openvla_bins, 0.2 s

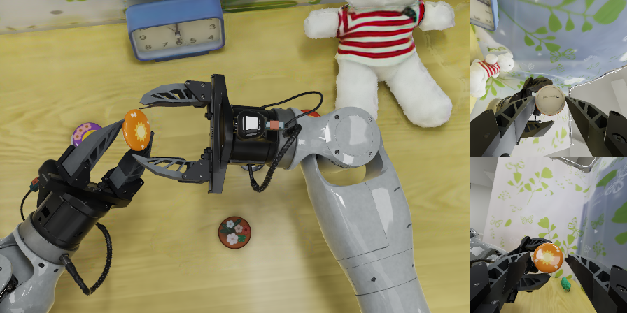R -109 -31 846, -97 -6 -25, 1 -98 17, 66. L -124 -25 844, 63 -75 -20, -51 -21 -84, 50. Camera 1047, 0 -29 -96

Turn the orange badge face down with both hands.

149 128 125 128 128 128 215 120 135 146 131 125 129 129
